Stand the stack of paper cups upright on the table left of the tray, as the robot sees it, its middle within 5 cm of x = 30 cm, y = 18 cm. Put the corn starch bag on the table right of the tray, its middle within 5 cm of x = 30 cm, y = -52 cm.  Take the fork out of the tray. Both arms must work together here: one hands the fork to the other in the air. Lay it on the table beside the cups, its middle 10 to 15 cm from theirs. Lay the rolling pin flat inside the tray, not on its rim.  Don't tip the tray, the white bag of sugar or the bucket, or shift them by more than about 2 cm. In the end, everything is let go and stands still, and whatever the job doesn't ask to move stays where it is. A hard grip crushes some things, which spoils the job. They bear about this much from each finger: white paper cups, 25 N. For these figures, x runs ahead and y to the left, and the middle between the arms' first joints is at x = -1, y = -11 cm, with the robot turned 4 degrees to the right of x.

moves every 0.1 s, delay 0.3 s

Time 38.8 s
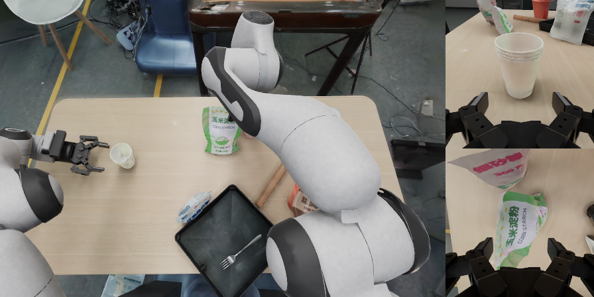C568 R508680363482598489515491402072e547595255 L396716331591541499500498400085e401613267

R491506511 L500509504
R492506510 L499508504
R492506510498500500500 L499507504
R493505508 L499506504
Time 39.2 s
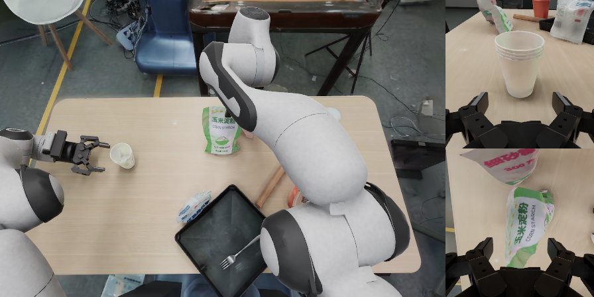C568 R506681367482598488516491402072e546600259 L396717331591541499500498400085e401614267

R495505506 L499506504
R496504504 L499506503
R497504503 L499504502
R497503501 L499502501
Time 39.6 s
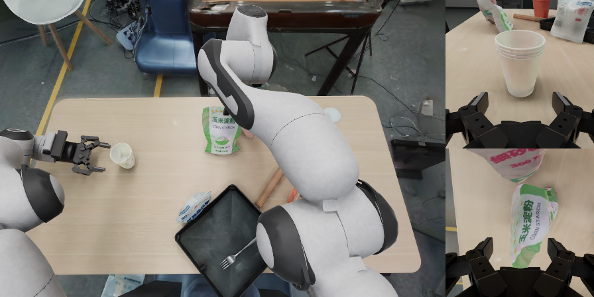C568 R504682369481597487516490402072e545604261 L396717332591541499500499400085e400614267

R497503501
R498503500
R499503501
hold
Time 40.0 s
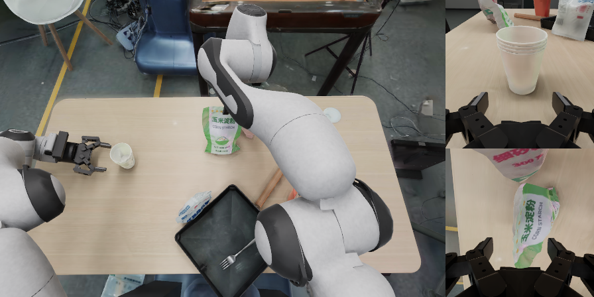C568 R504682370481597487516490402072e545606262 L396719332591541500500499400085e400616267

hold
hold
hold
hold
